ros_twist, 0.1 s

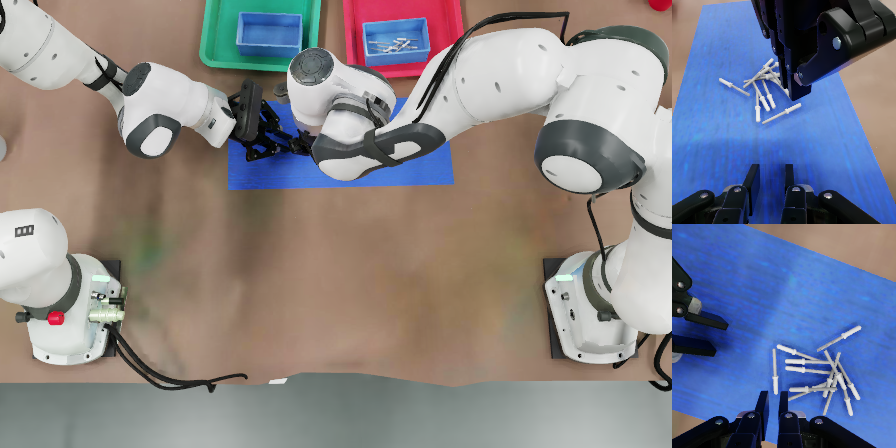R 284 22 47, -3 -1 -100, 38 -92 0, 13. L 313 104 17, -7 -69 -72, -99 11 0, 24. Camera -158 -23 1257, 23 1 -97, 0 -100 -1

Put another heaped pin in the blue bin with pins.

right_twist: {linear: {x: 0.003, y: -0.003, z: -0.028}, angular: {x: 0.00, y: 0.00, z: 0.00}}
right_gripper: {position: 0.013}
left_twist: {linear: {x: 0.000, y: 0.000, z: 0.000}, angular: {x: 0.00, y: 0.00, z: 0.00}}
left_gripper: {position: 0.024}
